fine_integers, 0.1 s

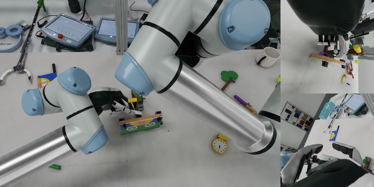R 659 -85 369, 37 87 -33, 46 -48 -74, 24, tips 24 110 202, 29 146 205, 11 102 144, -14 105 142, -31 108 141. L 514 -35 129, -43 -84 -33, 71 -10 -69, 13, tips -28 104 208, -30 132 208, -15 98 148, 10 103 143, 26 109 141. Camera 189 -13 804, 52 -6 -85, -5 -100 4
65903,-8527,36882,-19600,-2517,-7129,2397,2404,11008,20237,2934,14629,20478,1097,10229,14419,-1399,10460,14215,-3139,10785,14121,51447,-3472,12897,13985,19977,-17206,1252,-2768,10398,20766,-3031,13182,20819,-1452,9792,14794,978,10332,14339,2643,10858,14055

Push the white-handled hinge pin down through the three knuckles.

65891,-8517,36858,-19606,-2519,-7115,3017,2368,11083,20187,2933,14613,20474,1097,10229,14417,-1398,10459,14211,-3139,10785,14119,51464,-3559,12520,14053,20109,-17021,0,-2785,10341,20802,-3033,13199,20827,-1452,9792,14791,972,10330,14314,2641,10857,14047
